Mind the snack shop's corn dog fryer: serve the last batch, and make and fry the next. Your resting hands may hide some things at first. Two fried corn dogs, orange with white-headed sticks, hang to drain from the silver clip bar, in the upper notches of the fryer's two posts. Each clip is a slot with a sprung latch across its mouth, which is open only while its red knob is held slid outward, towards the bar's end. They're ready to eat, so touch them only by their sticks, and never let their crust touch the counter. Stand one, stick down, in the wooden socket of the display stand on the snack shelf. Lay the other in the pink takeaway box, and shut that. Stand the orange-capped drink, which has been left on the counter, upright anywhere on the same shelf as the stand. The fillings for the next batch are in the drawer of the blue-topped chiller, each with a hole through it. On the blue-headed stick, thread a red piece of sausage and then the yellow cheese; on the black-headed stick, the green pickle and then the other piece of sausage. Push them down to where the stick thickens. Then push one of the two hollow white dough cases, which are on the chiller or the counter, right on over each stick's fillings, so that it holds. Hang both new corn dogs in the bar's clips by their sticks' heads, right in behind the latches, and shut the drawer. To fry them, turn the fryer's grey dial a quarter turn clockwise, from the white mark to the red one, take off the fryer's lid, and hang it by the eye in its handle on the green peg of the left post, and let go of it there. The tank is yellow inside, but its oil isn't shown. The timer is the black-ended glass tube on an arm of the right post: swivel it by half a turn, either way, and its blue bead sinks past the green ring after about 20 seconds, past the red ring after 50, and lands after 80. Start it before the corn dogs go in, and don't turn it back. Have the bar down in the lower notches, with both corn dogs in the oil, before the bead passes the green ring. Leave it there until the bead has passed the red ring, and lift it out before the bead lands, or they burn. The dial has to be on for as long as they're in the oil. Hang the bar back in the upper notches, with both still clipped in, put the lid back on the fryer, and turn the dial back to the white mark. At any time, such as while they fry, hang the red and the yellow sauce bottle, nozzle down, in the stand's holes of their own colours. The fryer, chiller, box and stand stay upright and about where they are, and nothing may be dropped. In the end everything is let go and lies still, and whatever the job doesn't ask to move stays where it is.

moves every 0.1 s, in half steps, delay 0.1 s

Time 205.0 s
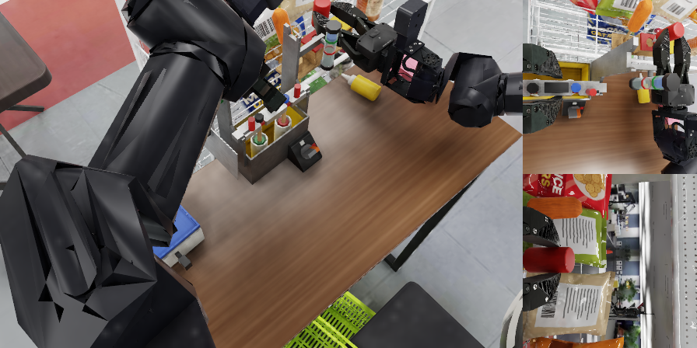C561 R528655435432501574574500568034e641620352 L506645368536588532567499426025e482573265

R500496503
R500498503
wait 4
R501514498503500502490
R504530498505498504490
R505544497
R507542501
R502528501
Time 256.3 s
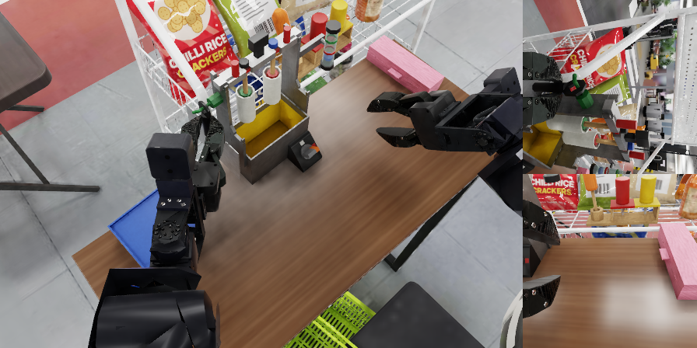C561 R552669376453571553547571447043e660625335 L479645358505526596600500495013e488602212

L500500500500500500488
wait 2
L495494496
L491488493
L482486484
L478484480
L471484475
L469484471
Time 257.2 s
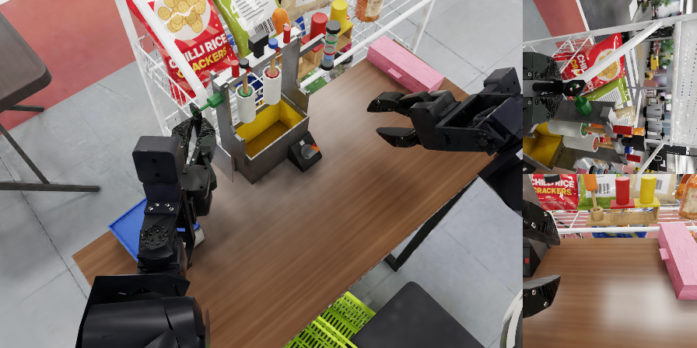C561 R552669376453571553547571447043e660625335 L475642355505526596600500495013e487600209

L505492455499504512490
L544502441496508522490
L588516427491518534490
L605522417489522543490
L619524420490530551490
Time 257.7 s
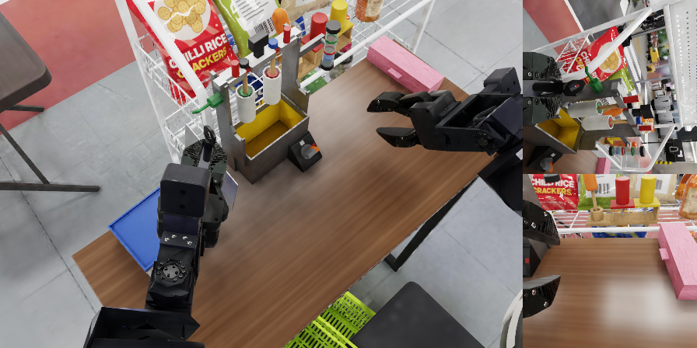C561 R552669376453571553547571447043e660625335 L484642342507531595597520487013e486591199

L623528424490534555490
L613530441490540561490
L606530456489544565490
L586528481492546565490
L576520501496550563490
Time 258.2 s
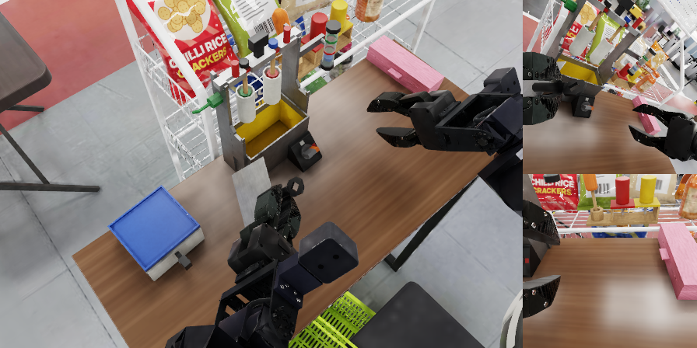C561 R552669376453571553547571447043e660625335 L512650327517546587563563454013e486583193

L558522520500550561490e505552527
L552520531501554560490e504558537
L542524538501554557490
L534522544504556557490
L531518547505556552490
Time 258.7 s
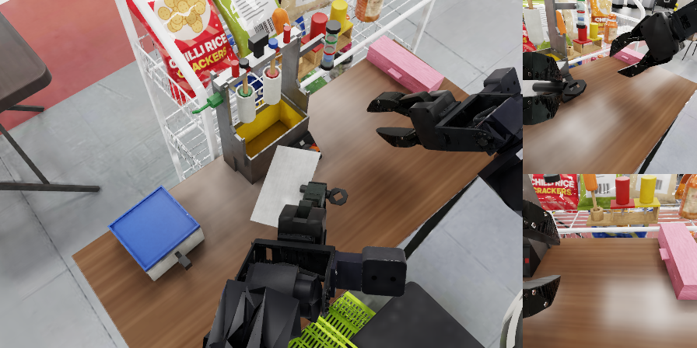C561 R552669376453571553547571447043e660625335 L526657332528560575494579439013e486593201

L527516547506552548490
L511512544506540535490
L501512541504530524490
L482510539503514512490
L473506537502504504490
